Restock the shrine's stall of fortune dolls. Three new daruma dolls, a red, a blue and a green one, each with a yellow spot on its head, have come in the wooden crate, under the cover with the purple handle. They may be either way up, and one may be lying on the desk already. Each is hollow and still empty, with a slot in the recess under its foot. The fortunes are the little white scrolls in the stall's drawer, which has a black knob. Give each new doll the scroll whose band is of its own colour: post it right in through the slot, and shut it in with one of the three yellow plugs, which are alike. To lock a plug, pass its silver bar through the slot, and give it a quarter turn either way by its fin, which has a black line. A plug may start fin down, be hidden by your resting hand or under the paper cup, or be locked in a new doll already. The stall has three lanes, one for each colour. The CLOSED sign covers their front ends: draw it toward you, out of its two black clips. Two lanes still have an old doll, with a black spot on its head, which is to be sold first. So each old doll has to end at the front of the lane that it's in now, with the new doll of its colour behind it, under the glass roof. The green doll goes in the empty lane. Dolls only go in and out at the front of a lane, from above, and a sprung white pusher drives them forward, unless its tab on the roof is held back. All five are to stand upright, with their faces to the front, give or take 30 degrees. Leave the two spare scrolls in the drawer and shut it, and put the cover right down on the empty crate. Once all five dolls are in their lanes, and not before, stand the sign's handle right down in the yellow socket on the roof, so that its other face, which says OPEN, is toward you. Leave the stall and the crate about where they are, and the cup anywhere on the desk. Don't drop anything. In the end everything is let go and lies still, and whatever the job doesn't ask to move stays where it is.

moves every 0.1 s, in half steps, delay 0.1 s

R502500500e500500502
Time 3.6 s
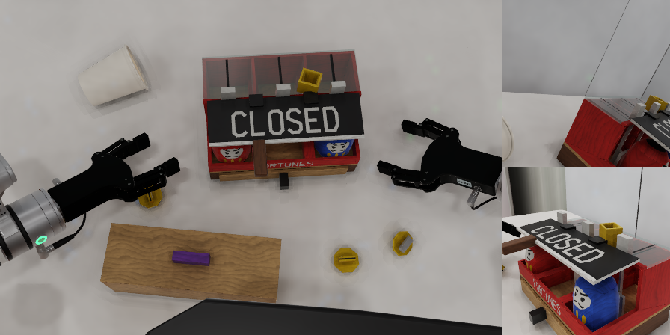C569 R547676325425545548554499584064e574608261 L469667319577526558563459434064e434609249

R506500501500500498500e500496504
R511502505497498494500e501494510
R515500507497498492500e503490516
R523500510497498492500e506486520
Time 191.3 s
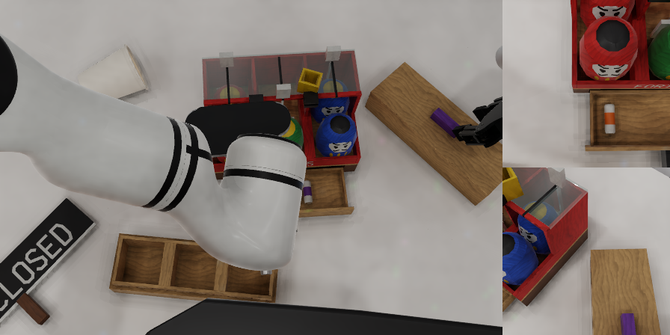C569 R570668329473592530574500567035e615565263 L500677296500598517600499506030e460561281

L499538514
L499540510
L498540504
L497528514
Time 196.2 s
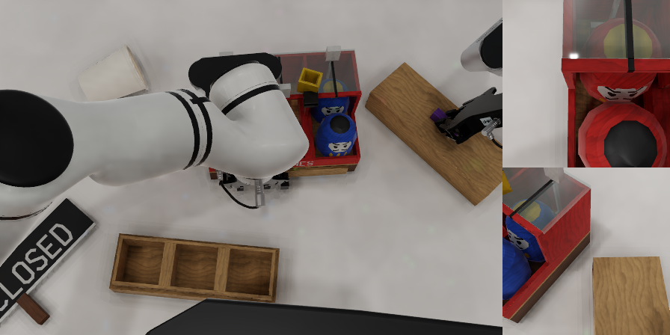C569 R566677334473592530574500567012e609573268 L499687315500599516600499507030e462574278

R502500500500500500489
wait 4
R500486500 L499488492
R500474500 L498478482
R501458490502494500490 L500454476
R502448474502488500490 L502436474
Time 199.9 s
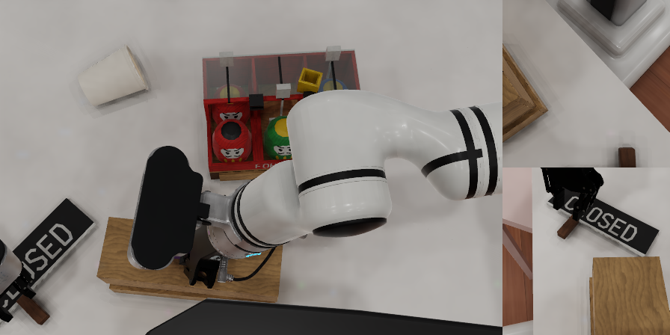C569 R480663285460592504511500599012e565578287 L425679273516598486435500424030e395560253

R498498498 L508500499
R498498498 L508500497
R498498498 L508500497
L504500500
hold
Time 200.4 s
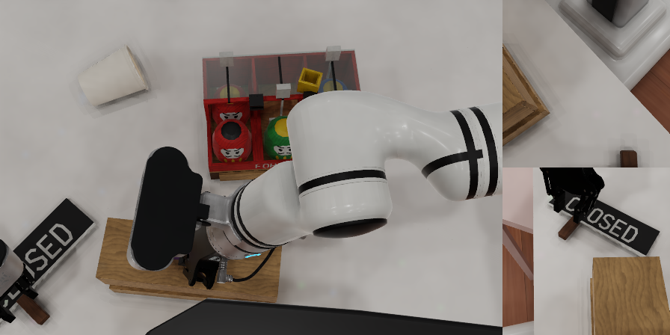C569 R480663284460592504511500599012e565578287 L426679273517598486435500424030e395560253

hold
hold
R500504500
R500510500
R500510500
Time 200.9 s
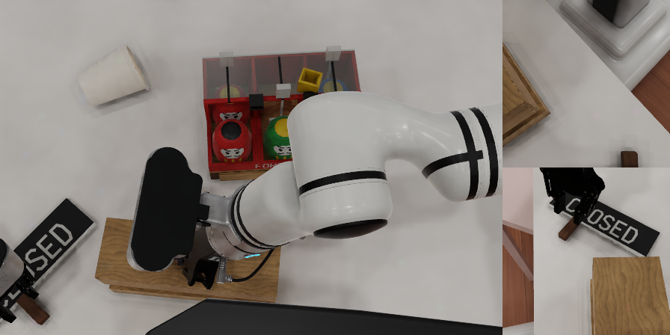C569 R480663285460592504511500599012e565578287 L426679273517598486435500424030e395560253

R500510498
R500512498
R500514498
R498512498
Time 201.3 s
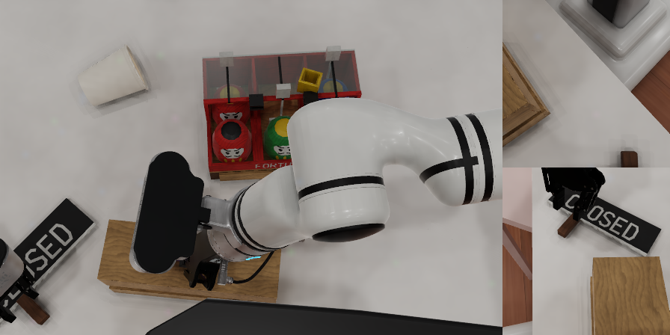C569 R480665285460592505511500599012e565579287 L426679273517598486435500424030e395560253

R500512498
R500512498
R500514500
R500510500
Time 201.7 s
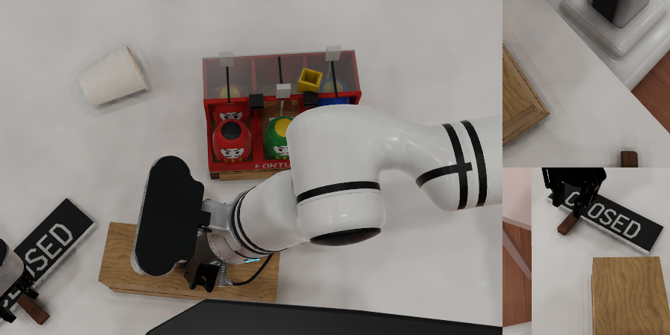C569 R480668284460591504511500599012e565581286 L426679273517598486435500424030e395560253

R500506500
R500506500
R500506500
R500504500
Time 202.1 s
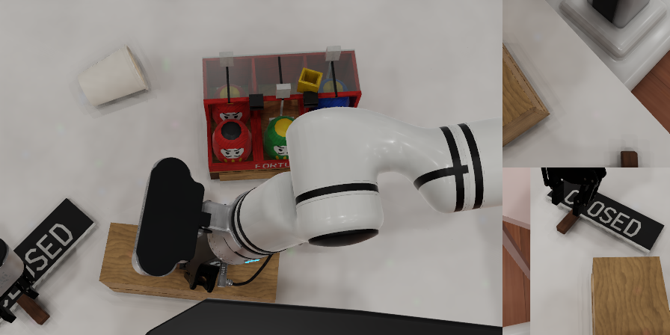C569 R479668285460591504511500599012e564581286 L426679273517598486435500424030e395560253

R500500500
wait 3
L508508495
L513514491
L517524484
L519532484
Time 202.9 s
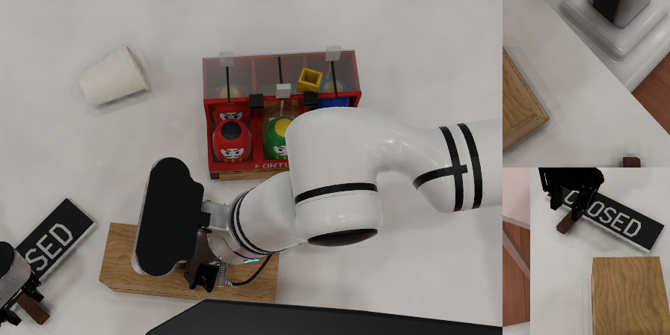C569 R479668285460592504511500599012e564581286 L428682272517598487435501424030e395562253

L515534487
L509532491
L503524494
L503516494
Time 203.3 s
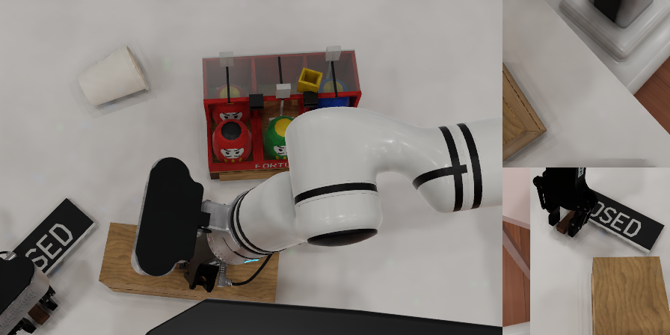C569 R479668285460592504511500599012e564581286 L430688270517598486435500424030e397566254

L502508498498500502470
L500504498498500502470
L500500500500500500483
L498500500500500500485
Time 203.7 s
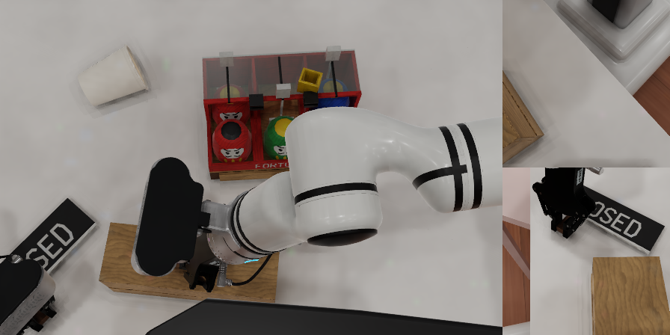C569 R479668285460592504511500599012e564581286 L431689269516598486435500424016e397567254

L498500500500500500485
L498500500500500500485
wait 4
R500500500500500500523 L500490500
R500500500500500500523 L500480500
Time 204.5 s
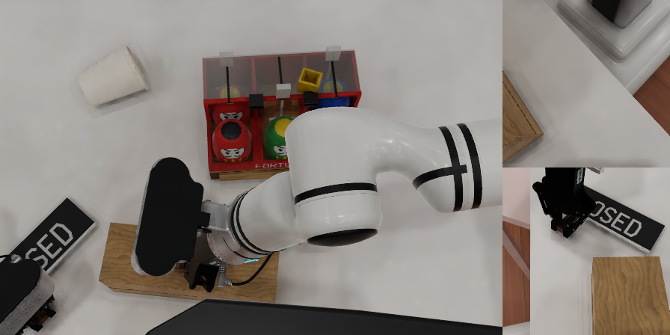C569 R479668285460592504511500599015e564581286 L430689269516598485435499424016e397565254

R506490499500500500518 L500458502
R510478499 L500440504
R520456500 L497422506
R528440499 L494408505
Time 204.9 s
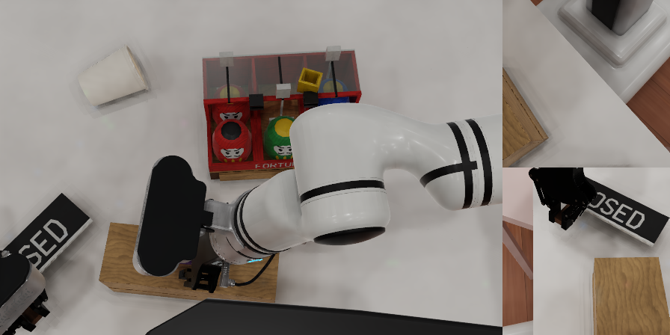C569 R481664284460591504511501599034e568578287 L431677269517597485435500424016e395557253

R547426510481526508489 L501408508504506500490
R562416516459552514489 L505414510506512497490
R577418525447564511493 L521434514511530491490
R578416523441566509500 L536454517517546486490
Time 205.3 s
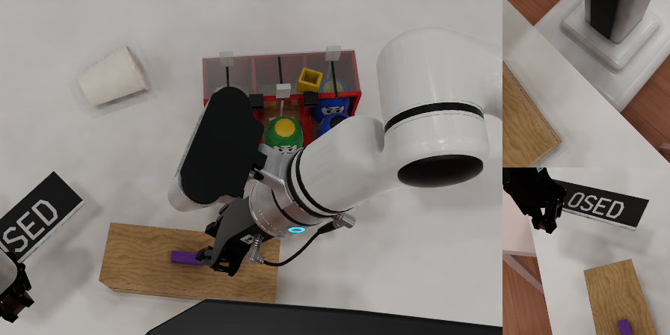C569 R490646285451587494537527589024e582572285 L434660271519597488426506433016e393546250

R580416523436566506500 L552470517522558482490
R580418519436564504500 L558480521526564480490
R570422516440556501500 L560484521526564482490
R564428516442550499500 L564484520529564483490
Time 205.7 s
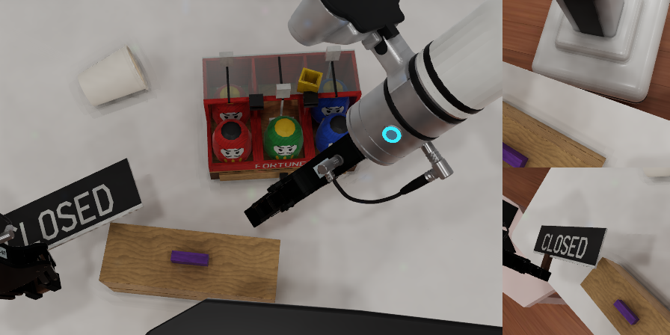C569 R505628289442579479567561543024e597566280 L445655275528596495406526477016e393545248

R545448512458534498500 L566484520533566483490
R529468507476520498500 L564486518533564485490
R512484501490508499500 L564486520535562487490
R504496502 L566484522537564487490
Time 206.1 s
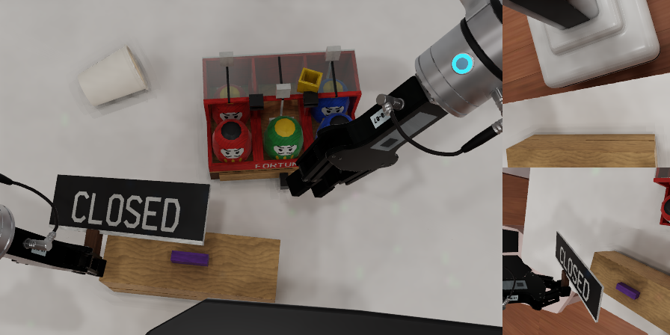C569 R511620291438574474573567517024e601563278 L459651280538593503412535532016e393548249

L566484520539564488490
L566484520539562488490
L568482520541560490490
L568482520543558492490
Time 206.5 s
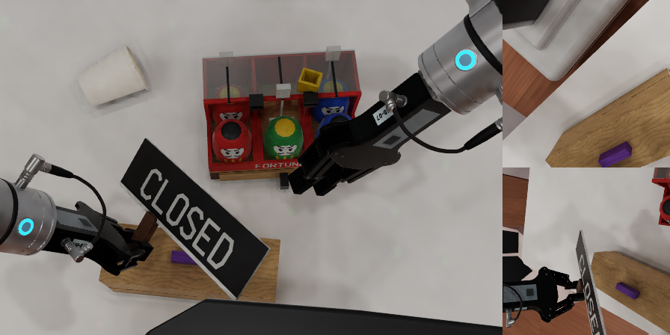C569 R511620291438574474573567517024e601562278 L472648285547588510441523577016e393552250

L568482520546560494490
L568480522548558494490e509532513
L566482520546554496490e509530513
L560486515542548496490
